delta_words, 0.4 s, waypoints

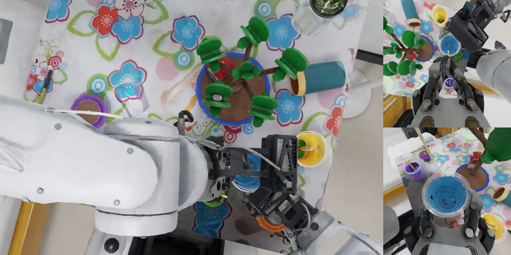R 116 695 -33, -63 45 63, 72 2 70, 75. L 68 569 -29, 46 89 -2, -3 0 -100, 3. Camera 849, 2 100 6, 100 -2 0

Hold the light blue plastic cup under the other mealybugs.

R right 0 tipaway 0 close 7 L right 7 down 31 near 8 tipaway 0 close 3
